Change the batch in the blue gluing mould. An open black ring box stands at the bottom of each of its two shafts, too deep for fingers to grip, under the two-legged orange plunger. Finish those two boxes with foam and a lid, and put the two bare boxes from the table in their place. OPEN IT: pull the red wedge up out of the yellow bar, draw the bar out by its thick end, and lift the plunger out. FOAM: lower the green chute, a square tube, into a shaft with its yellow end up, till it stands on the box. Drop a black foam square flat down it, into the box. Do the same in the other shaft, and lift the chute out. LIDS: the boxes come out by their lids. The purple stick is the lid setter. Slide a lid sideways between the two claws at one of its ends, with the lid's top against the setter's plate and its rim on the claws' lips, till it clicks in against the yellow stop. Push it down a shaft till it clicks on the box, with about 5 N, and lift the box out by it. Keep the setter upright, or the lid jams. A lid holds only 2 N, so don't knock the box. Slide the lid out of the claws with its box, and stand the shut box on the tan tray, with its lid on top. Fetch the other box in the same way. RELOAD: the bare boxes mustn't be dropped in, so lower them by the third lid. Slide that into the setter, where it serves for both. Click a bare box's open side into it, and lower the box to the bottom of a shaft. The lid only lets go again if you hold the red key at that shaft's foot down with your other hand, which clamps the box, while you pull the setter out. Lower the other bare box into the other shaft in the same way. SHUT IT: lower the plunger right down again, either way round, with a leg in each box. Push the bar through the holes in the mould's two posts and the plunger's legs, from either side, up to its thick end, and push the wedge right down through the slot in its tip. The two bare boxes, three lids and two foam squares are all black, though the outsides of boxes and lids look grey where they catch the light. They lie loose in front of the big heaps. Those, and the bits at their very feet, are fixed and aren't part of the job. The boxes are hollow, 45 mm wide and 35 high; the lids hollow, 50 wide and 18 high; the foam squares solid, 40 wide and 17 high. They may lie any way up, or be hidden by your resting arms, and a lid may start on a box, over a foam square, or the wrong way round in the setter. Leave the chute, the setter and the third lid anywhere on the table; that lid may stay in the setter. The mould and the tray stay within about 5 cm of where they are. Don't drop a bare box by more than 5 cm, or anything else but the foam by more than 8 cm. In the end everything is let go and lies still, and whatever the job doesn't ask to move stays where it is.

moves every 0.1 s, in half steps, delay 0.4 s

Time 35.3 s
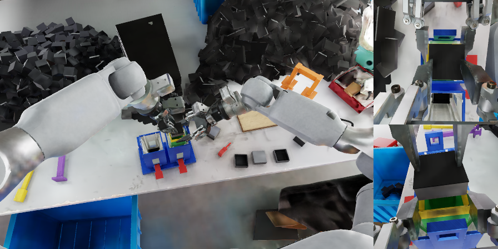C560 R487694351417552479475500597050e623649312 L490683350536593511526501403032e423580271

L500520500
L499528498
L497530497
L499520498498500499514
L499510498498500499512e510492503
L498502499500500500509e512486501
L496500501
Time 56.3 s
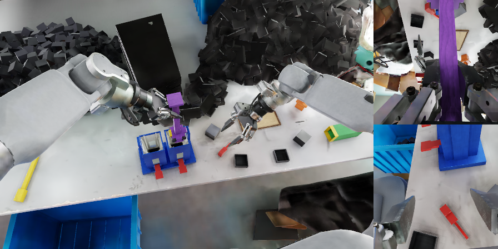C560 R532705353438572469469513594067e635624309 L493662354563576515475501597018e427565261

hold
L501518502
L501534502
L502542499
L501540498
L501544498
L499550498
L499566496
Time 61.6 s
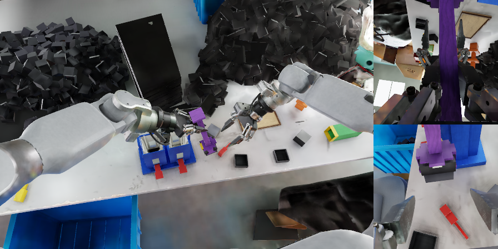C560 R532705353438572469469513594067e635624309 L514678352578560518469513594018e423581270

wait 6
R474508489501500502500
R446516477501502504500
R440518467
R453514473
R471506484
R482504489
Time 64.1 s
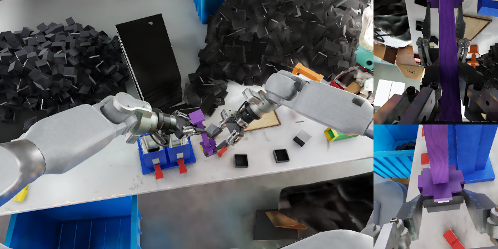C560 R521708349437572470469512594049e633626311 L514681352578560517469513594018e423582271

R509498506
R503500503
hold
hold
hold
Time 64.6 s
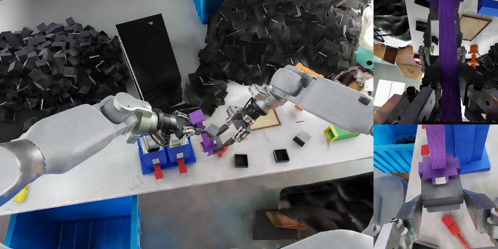C560 R527706351439574470469512594049e634625310 L514681352578560517469513594018e423582271

hold
R521498508
R540494515499500502490
R564494532501506504490
R575494545502510507490
R583510570505524514490
R585524591507538519490
R598538599507544519490
R600540599507544519490
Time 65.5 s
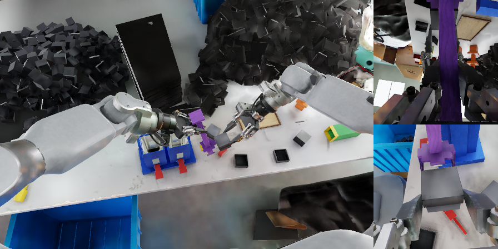C560 R536705355437572471470511595049e637625307 L514681352578560517469513594018e423582271

R596540598507544519490e514534477
R594542596506542516490e507540483
R567554566505530512490
R542568538502516507490
R509560513499506504490
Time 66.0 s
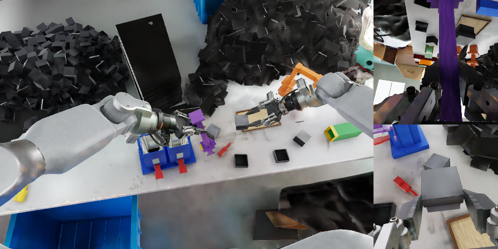C560 R557710378421561499501502600049e644628300 L514681352578560517469513594018e423582271

R501550504
R498524501500500500520
R496510499500500500520
R496500501502500501517
R496500499502500501506
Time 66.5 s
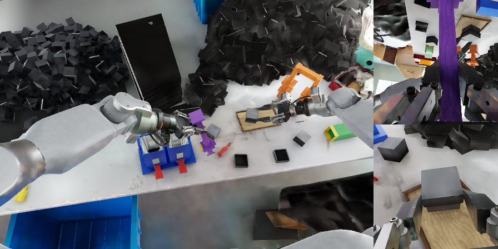C560 R569723390418555516519500598049e642636300 L514681352578560517469513594018e423582271

hold
hold
hold
hold
hold
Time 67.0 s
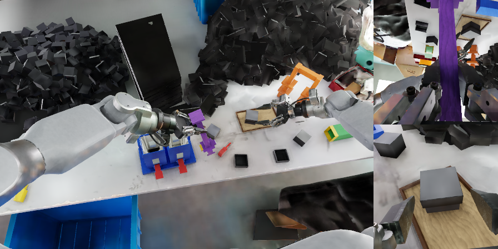C560 R569725391418555516519500598068e642637300 L514681352578560517469513594018e423582271

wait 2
R524472494
R548442490
R546440483501498504500
R523452475502494509500
R493486440501490511500
R481506418501490513500
R469524386499488512500
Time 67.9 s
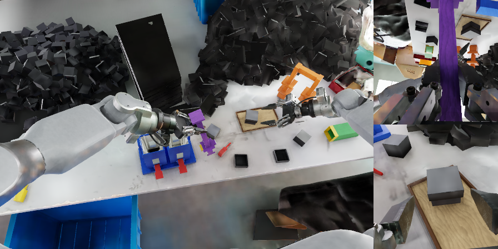C560 R573721388418555515519500598068e644635298 L514681352578560517469513594018e423582271

R464530372499488512500
R464530366499488512500
R464532366497488512500
R470526386497490510500e516500471
R477522409498492508500e511504476
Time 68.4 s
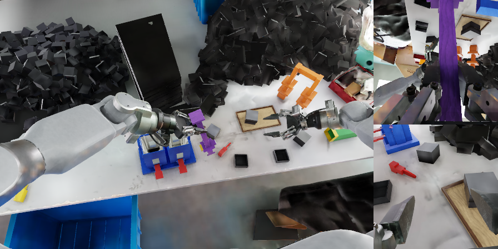C560 R571717370412546510510499599068e650631290 L514681352578560517469513594018e423582271

R487510455
R496504482
hold
hold
hold
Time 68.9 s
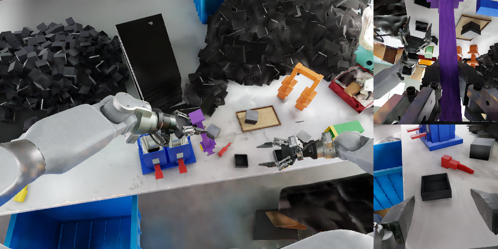C560 R564723344408538502502500600068e654630283 L514681352578560517469513594018e423582271

hold
R474520503
R449542503
R445546498
R460540495
R484524500499500498468
R494512498499500498468
R499504502499500498475
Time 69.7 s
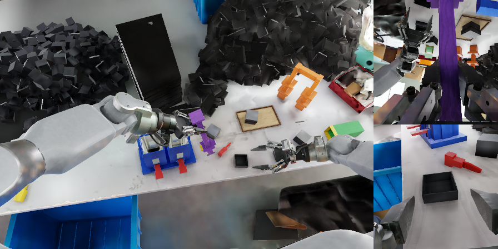C560 R558728343407538502502499600068e653633284 L514681352578560517469513594018e423582271

R500502500498500499487
R500502500500500500487e502506494
R500502500500500500487
hold
hold
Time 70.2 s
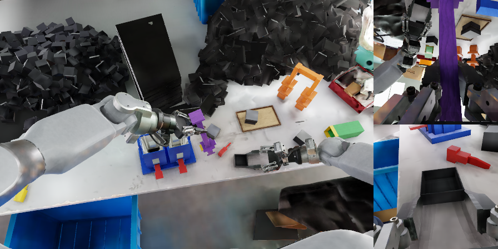C560 R554732343408538502502500600049e651636286 L514681352578560517469513594018e423582271

hold
R500462500502500499490 L500466484502504501490
R498424499506500500490 L503430468506508502490
R483396502532498503490 L497398458510512503490
R465396499555496504490 L495388449512514503490
R451396489569496506490 L479388447515518504490
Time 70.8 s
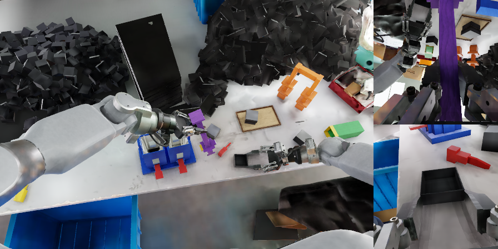C560 R554732343408538502502500600049e651637286 L514681352578560517469513594018e423582271

R449402488577496506490 L467390446519522505490
R449408480577494508490 L439414459523526506490
R451410481577494508490 L416434467525530509490
R453416483577496506490 L393468484525530509490
R453420483577496506490 L383484496527530507490
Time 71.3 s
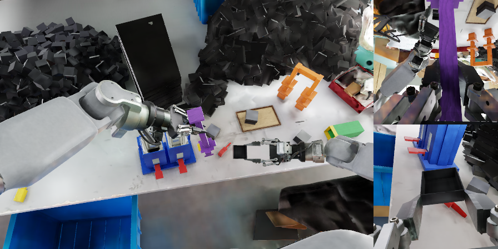C560 R550712344408536514501466594049e657623278 L512659340579561513480506598018e419570257

R451426483575496506490 L401498500521524506490
R452432485575496506490 L421498502515516504490
R448440484577494506490 L460498504508508502490
R450446487577496506490 L484498506
R450456487577496506490
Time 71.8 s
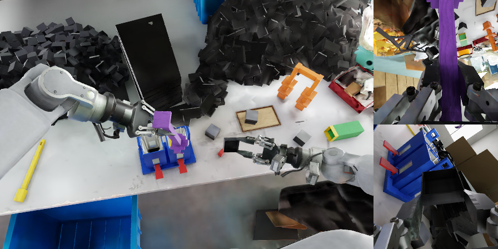C560 R539691342406515530500412547049e659617274 L492645331577564503509484598018e412568244

R453464489577496506490
R455472492577496506490e481576516
R454476494578496504490e480582513
R459486499577500506490 Le490510497
R459490499577498506490 Le488512497
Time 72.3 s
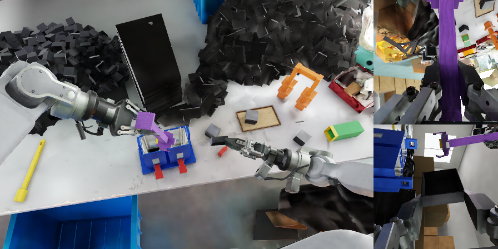C560 R526676338405487528504405470049e656626279 L482645331576565502517478596018e410570243

R457494497577498506490
R458492501579498507490
R456494501579498507490
R456492503579498505490e455568515
R462490504565500505490e462564502
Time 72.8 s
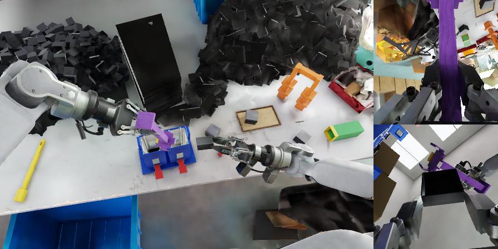C560 R515673335405472510508442419049e651643284 L482645331576565502517478596018e409572243

R472488511550502507490
R486496507526502503490
R495492509508502502490
R501494504e500508494
R501496502
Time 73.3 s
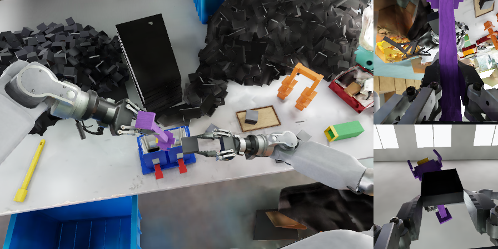C560 R505673332406469486512507401049e640658289 L482645331576565502517478596018e409572243

hold
hold
hold
R484504504
R469506508501500498490
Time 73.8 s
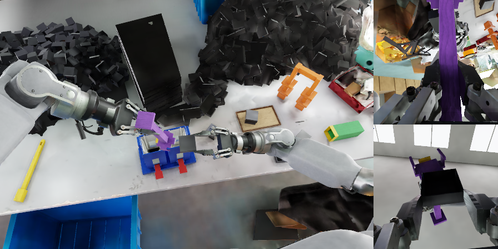C560 R503672333406469483512519402049e638662290 L482645331576565502517478596018e408572243

R461494508
R465482505e476540489
R480484507e479544480
R495484511
R498494508501516504490
R496496501502530507490
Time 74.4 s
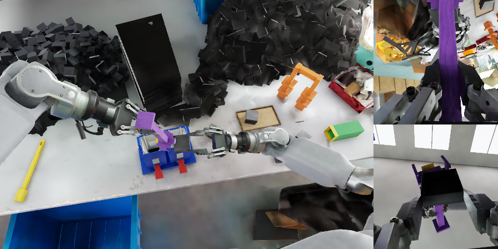C560 R498673334406471483512518402049e635664291 L482645331576565502517478596018e408572243

R497500489500530506490e516536426 L501502496
R499498489498526506490e505548421 L501502496
R491498495499522502490
R485500496503518497490
R475498500502512494490
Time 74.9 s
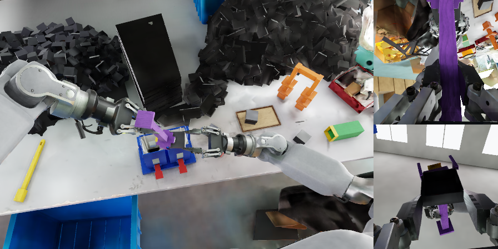C560 R495672336405469492501521402049e635669285 L482645332576565502516477596018e408572243

R473500501499506496490e476534475
R468502504e464544478
R467500508499502498490
R478500506500502494490
R491496504498502491490
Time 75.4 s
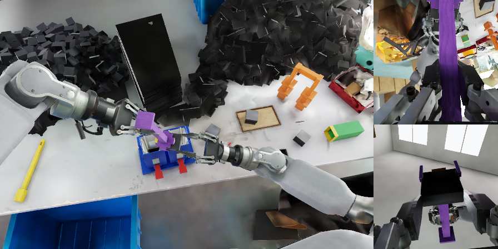C560 R490672334405471508485523404049e635676274 L481645331576565502517478596018e408572243

R498496499500502494490e502500492
Re498504491
hold
hold
hold
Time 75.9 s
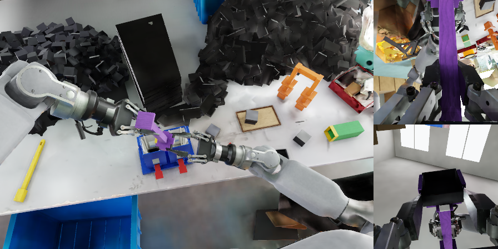C560 R485673335403476510485523404049e631681272 L482645331576565502517478596018e408572243

R500500500500500500520
R500500500500500500520
R500500500500500500517
R502500501500500500506
R524496496 L484502512497492503490
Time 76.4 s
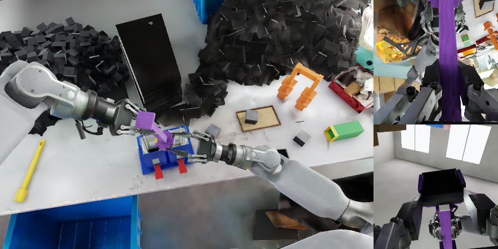C560 R485673335403476510484523404049e631681271 L482645331576565502517478596018e408572243

R546494492e530484473 L469504525492484506490
R552494491e531482469 L461506552481464509490
R546494492 L463506569474450512490
R526496497 L467508568476452512490
R511500499 L469512560478456511490
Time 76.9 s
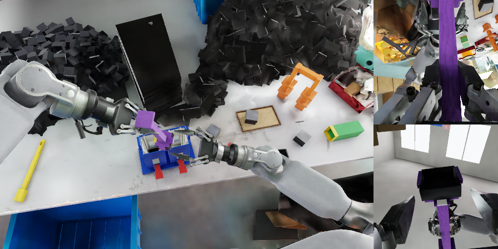C560 R488672335403476510485523404068e633680270 L480645333575566503514480597018e409571243

L478542537486472507490
Re490514485 L485568517493488504490
Re488518482 L491580502496496501490
R499496502 L497572497
L497542495
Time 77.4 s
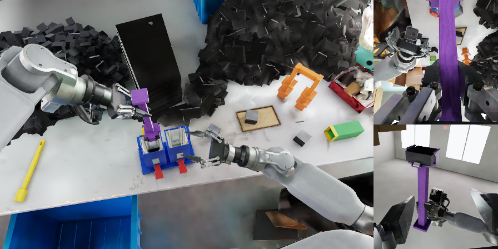C560 R495672333403477510484523404068e637677266 L473647347566574516478498598018e414567247

L495518497
L496502501
L496502501
L496502501
L496502501
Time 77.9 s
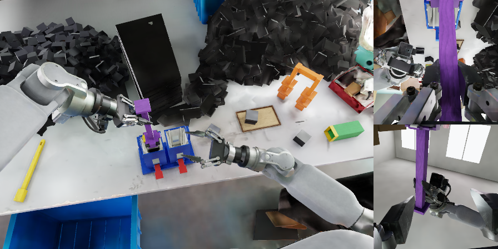C560 R495671333403476510484523404068e636679264 L472661348564575516475500597018e413571251

L496502501
hold
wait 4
L502518499
L504538499
L503544495
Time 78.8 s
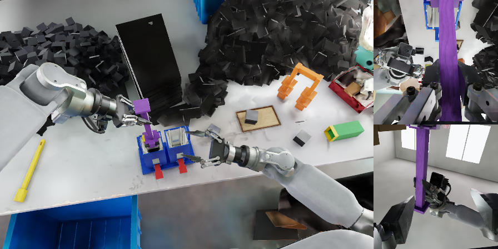C560 R495671333403476510484523404068e636679264 L471661348564575517475500597018e413571251

L503540495
L502538499
L503544497
L501562496
L503576497
L502582499
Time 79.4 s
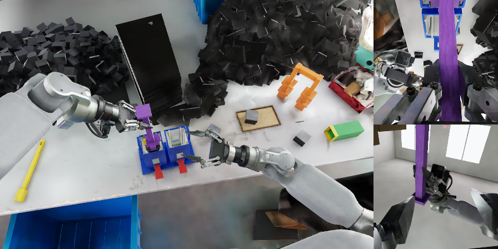C560 R495671333403476510484523404068e636679264 L471669349564575517474500597018e412574253

L502578499
L501560498
L502542499
L502532501
L502534499
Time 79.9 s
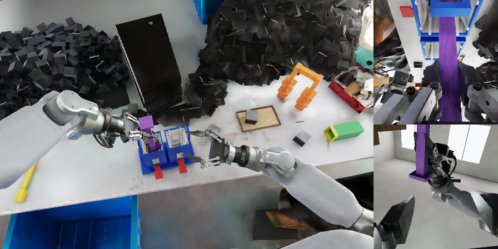C560 R495671333403476510484523404068e636679264 L471686348564575517475500597018e412581258

L502522499
L502514499e510500511
L501514498
L499514498
L499514498
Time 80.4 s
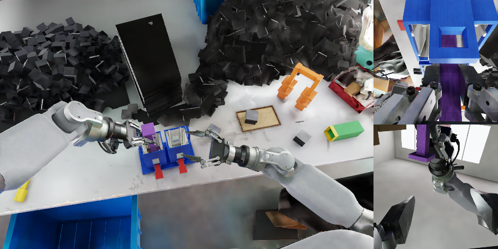C560 R495671333403476510484523404068e636679264 L471694348565574517475500597018e411586261

L499514498
L499514498
L497514497
L497514497
L497514497
L497514497
L497514497
L497514497
R525518507470504511500 L499494498
R548536515442506522500 L499474498
R556558515427508524500 L499432498
R556556515425510525500e509504430 L500398500
R553552512422510527500e509502430 L504374501
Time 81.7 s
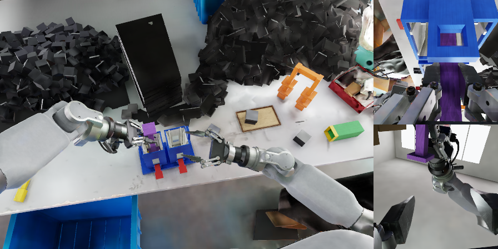C560 R495671333403476510484523404068e636679264 L472694349565574517475500597018e412585262

R549546511422510529500 L506366502
R545542508424508527500 L505364503
R544540508424508527500 L503368503
R544536508422510529500 L516396502504504501490
R540534505422508529500 L531422502508508500490e522464487
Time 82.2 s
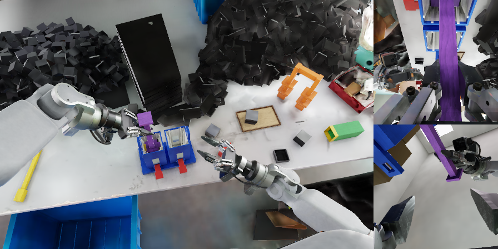C560 R509681338413468538480453414068e639679249 L471674348564575516475501597018e413575255

R540532505424508527500 L573454491514520502490
R540532507426508528500 L602472482519528505490
R542532505424508527500 L629478475523536506490
R544532508424508527500 L635474474526538505490
R544530508426508528500 L637484475528538505490
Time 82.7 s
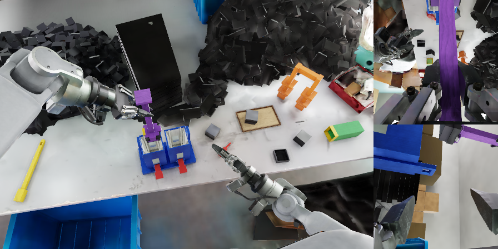C560 R520690342424483563495405469068e643675236 L475649348565574517478497598018e417565248

R545532508426508528500 L635496474528538505490
R549534511427508526500 L628530472526538505490
R552534514431508525500 L616558475526538505490
R555536517439508521500 L583598477517530505490
R557540518441508517500 L559616481514524502490
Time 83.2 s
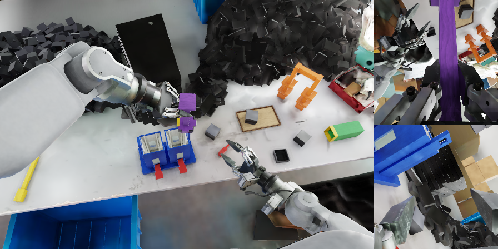C560 R530699344430509571519407531068e647668229 L502644345565574515505476597018e425559251

R540526513469504508500 L533630484510518503490
R518508509494502500500 L525632486508516502490e495572565
R504506501 L518608488506514502490e484574552
R502504501 L519580491502510499490
R502504501 L515536500
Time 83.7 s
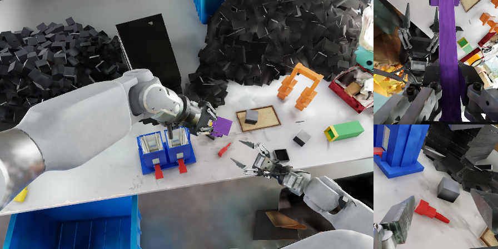C560 R542709347429536561541451576068e651661230 L527663341566574512534456583018e434563264

R502504501 L509512498e496514507
Le494506500
L504496501
hold
hold
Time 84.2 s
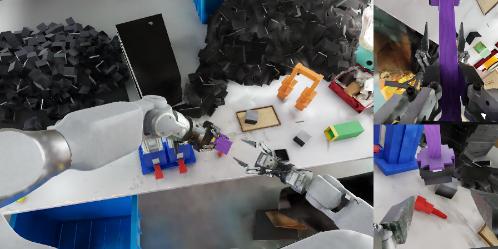C560 R544709347429536561542452577068e651661230 L531683339566574510541453578018e433575275

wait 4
R472496513499498502500
R444492524
R439486527
R451484522
R469490514
R481492507
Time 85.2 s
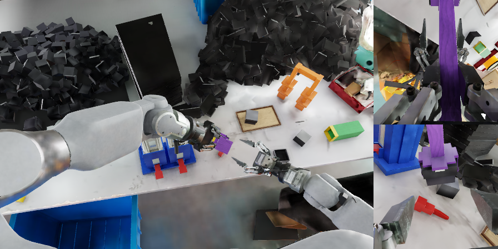C560 R541710349429537560542453578068e651662232 L531683339566574510541453578018e433576275

R493498504501500502468
R498498501501500502468
R501498502502500501476
R500498500500500500487
R500498500500500500487
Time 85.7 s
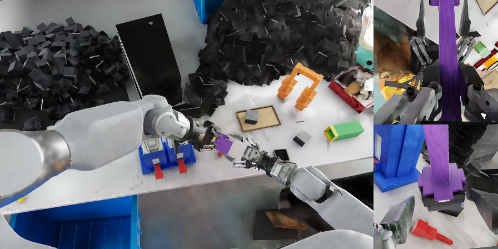C560 R532708352429536560541453578064e648669239 L531683339566574510541453578018e433576275

R500498500500500500487
R507498498
R512500495499502498490
R519504491
R525504486499502496490
R529506485
R529506485497502495490
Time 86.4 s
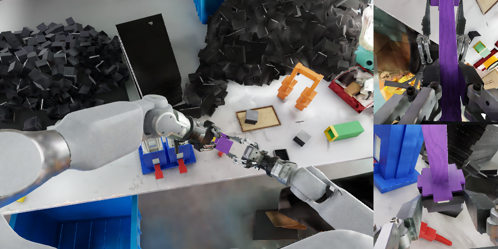C560 R533708352429536560542453578049e648668238 L531683339567574510541453578018e433576275

R519504491
R507502496
hold
hold
hold
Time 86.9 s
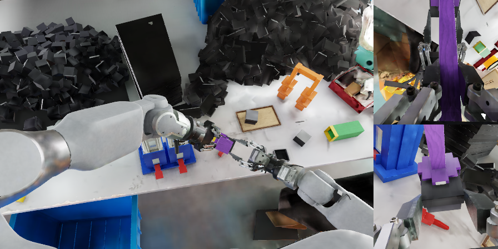C560 R538709350431538561541452577049e650664235 L531683339567574510541453578018e433576275

R519504491499500502490
R536508483
R554510483501502504490
R562508486
R567494522490516508490
R565480557481530509490
R570466585478538513490
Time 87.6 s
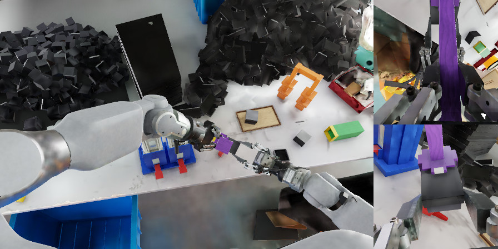C560 R543709348430538561542453577049e651661231 L531683339567574509541453578018e433576275

R571454600477542517490
R576466610477546517490
R580480612477548517490
R580504612476548519490
R578516612476546519490
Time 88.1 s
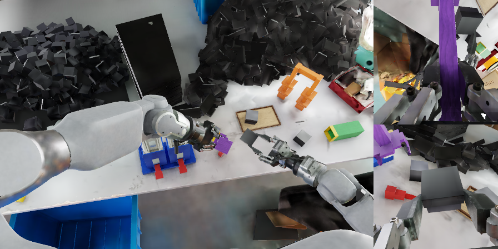C560 R560707358441543569562469572049e650661228 L531683340566574510541453578018e433576275

R565538596479540515490e482530576
R554546585484534514490e492512575
R531566548488518505490
R513574522496508501490
R500562506e510488511
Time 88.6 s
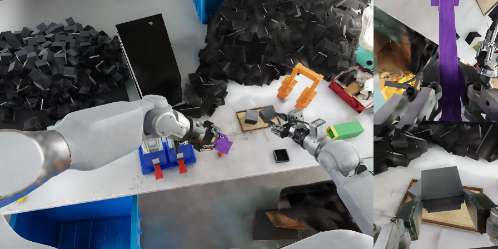C560 R581709384465553577589494544049e643675240 L531683340566574510541453578018e433576275

R500548500e518478511
R502524499501498498520
R501516496498500499520
R501506498500500500517
R500502500500500500506e511486507
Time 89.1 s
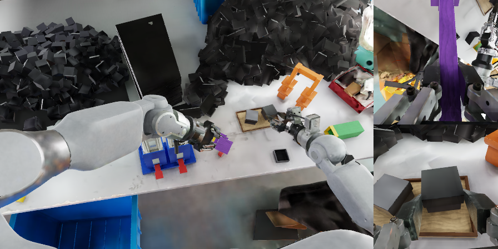C560 R586723393472557578594501533049e642676248 L531683339566574510541453578018e433576275

Re511486507
hold
hold
hold
hold
